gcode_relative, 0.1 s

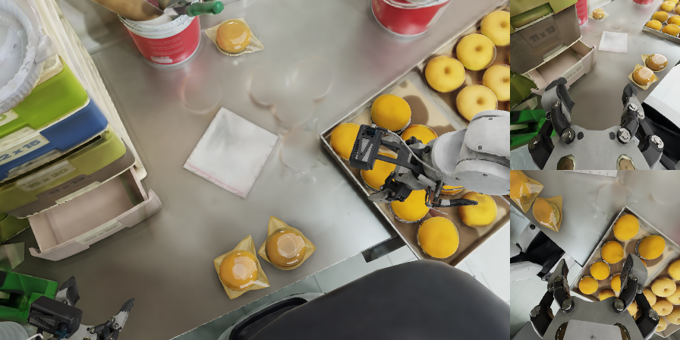R 317 -287 170, 30 30 -91, 70 -71 -1, 101. L 329 247 178, 68 -62 -40, -67 -74 -1, 91. Camera 197 23 1001, 26 -12 -96, -42 -91 0

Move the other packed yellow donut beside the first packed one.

T1 G91 G1 X1.7 Y-8.0 Z3.7 A-0.2 B0.0 C-1.3 S101.5
